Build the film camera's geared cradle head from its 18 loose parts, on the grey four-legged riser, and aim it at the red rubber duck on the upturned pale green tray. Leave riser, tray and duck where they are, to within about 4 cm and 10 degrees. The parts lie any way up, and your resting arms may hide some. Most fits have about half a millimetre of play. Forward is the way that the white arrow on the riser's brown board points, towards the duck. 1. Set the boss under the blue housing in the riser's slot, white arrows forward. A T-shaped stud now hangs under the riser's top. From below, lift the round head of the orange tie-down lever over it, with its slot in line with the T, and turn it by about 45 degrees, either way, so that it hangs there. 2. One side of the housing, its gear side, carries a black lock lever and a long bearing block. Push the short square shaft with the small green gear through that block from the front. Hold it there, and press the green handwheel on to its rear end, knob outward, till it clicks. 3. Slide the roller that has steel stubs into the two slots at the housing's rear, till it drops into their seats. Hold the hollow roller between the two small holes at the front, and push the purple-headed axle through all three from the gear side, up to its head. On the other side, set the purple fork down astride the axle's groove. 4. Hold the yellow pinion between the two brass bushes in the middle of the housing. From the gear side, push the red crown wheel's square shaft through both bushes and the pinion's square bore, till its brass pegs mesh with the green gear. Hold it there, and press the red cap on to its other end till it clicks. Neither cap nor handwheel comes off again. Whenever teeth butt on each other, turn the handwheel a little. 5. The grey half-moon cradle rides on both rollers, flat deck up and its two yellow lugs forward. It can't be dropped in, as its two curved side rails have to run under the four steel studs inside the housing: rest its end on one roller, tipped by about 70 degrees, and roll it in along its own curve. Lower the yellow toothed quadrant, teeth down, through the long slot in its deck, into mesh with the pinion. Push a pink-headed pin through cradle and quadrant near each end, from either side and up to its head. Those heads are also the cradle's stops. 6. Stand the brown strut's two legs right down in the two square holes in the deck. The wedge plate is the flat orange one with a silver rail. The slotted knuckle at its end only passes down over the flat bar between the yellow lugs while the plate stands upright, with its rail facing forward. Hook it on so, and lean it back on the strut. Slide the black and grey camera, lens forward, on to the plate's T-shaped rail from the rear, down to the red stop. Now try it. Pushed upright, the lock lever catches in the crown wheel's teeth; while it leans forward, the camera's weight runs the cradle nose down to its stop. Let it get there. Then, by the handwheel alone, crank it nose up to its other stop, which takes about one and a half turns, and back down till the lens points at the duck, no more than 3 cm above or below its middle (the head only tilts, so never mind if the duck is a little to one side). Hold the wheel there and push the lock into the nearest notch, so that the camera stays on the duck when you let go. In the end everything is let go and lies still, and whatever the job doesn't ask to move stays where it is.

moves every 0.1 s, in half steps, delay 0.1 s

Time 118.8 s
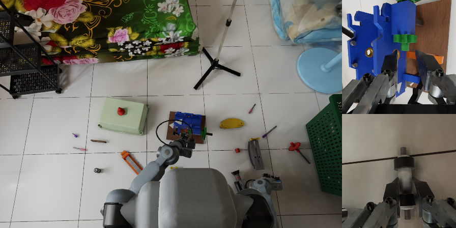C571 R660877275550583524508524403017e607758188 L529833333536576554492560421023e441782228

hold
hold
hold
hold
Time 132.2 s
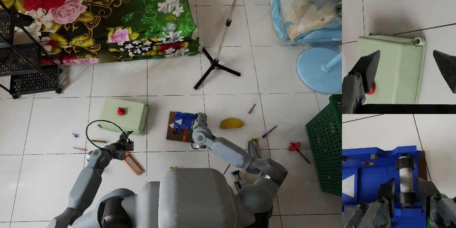C571 R544836355502586551599503490029e617764269 L445834328538572557504561421067e399747205

R497466484 L407548401495456467500
R496460478 L405546400495456467500
R508448477500502502540 L403546400495454465500
R518442475498506502540 L403546400497454466500
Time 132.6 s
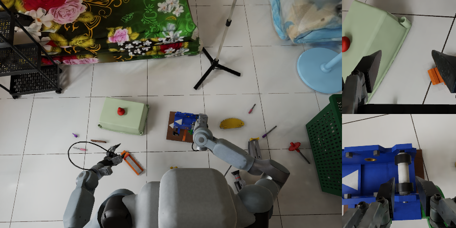C571 R545829351503586550599503490034e619763268 L429841310537563568543553427064e406742188

R561480487494516502536 L404550398495454465500
R593520495490524505518e544470479 L403550400495454465500e524494474
R617542497488528501508e548466474 L405548400495456465500e519502483
R616544499490528501500 L408552397495456465500
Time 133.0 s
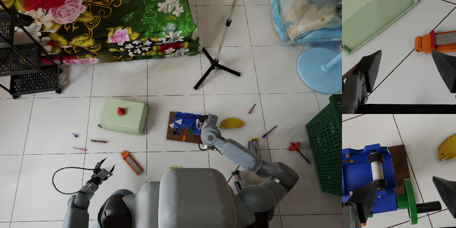C571 R559828348507589544597504477075e626759264 L411849292530555578577535446064e413741181

R613544493492526501500 L408552397495456465500
R619542491492526499500 L409552403495456465500
R617542489494526502500 L420550414495460467500
R621538487496528500500 L430548422494464471500e535550515
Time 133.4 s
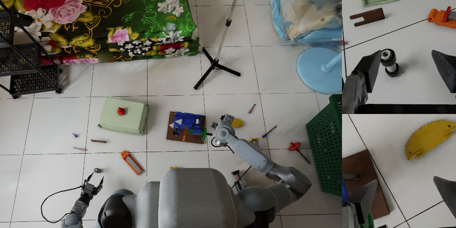C571 R581837346513592537591504459076e634753258 L393857273518550585596511473064e416745181

R624536484496526498500 L460540469497478484500e535550517
R620532483496524500500 L479530512500488494500
R624528482498526500500 L494512524
R626526482498526498500 L499504508
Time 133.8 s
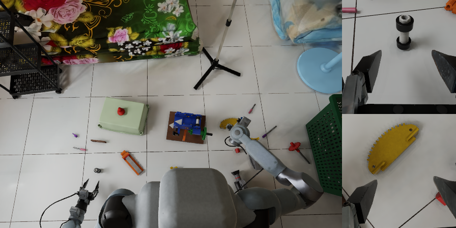C571 R605844343519593532582503443076e641746251 L386864268512550586599500486064e421753184

R624524478500524496500 Le520514498
R624522480502524496500e515480467 Le526516498
R624522476500524496500e512484469 L498498506
R624522476502524496500 L498498506
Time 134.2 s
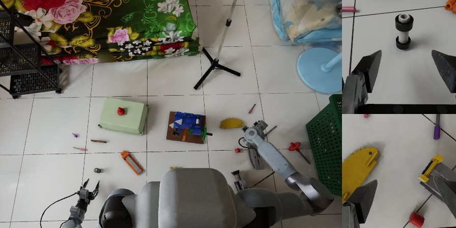C571 R630848339526592529571502430076e645741245 L386864268513550586599500486064e423755184

R610528480502520496500
R594536481502516496500 Le518512499
R557540492502508498500 Le522514500
R528540500 L498498504
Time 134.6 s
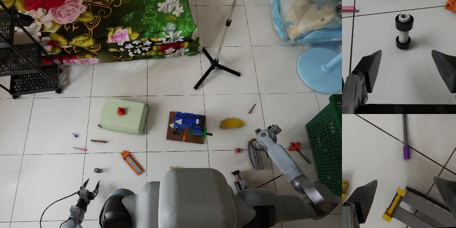C571 R652855336532591527562502421076e646739242 L386864268513550586599499486064e425756184

R504526504 L500498504
R502508504
R500498506
R498498506
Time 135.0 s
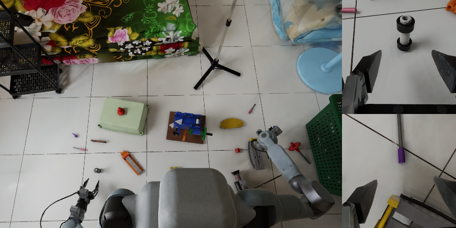C571 R652858336531591527561502421076e645741243 L386864269512550586599500486064e426757184

R498500506
R498500504
R498500504
R498500504
R498500504
R498500504
R496500504
R498500502
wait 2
R502506504500500500460 L500500500500500500471
R506514506500500500460 L498500500500500500471
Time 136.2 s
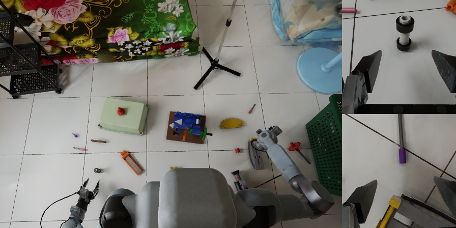C571 R652859336531591527562502421071e644742243 L386864269512550586599500486060e426757185

R515536513500500500466 L501504512500500500480
R523552518498500500484 L502508522500500500495
R519538510498502500494 L505506518e515518509
R519530510 L506508527e517520513
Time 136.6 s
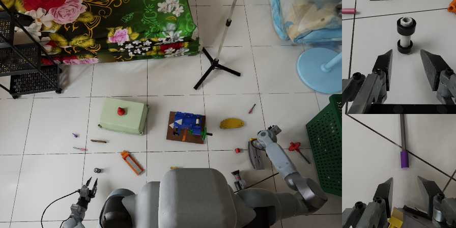C571 R655866339531591526562502422033e641746246 L386865271512550586599500486036e427758186

R519532514 L501508536
R513532509 L501506540
R513524507 L504510530
R511522507 L504510522
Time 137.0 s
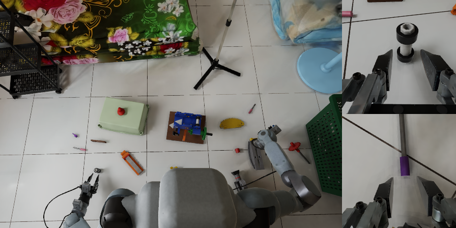C571 R658872341531591526562502421032e638750249 L387867278512550586599500486036e428762189

R508520507 L503510518
R506514504 L501508512e509514511
R506510504 L501508512e511514511
R504512504 L499506512
